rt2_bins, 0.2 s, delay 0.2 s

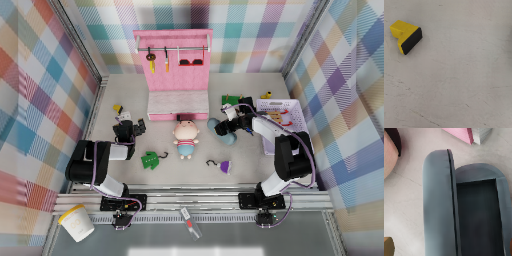R 341 -152 89, 31 54 -79, 61 -75 -27, 79. L 377 317 71, 87 22 -45, 25 -97 2, 93. Camera -161 1 954, 50 0 -87, -1 -100 -1

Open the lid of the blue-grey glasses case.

0 128 128 128 128 128 128 40 128 128 128 128 128 128 0
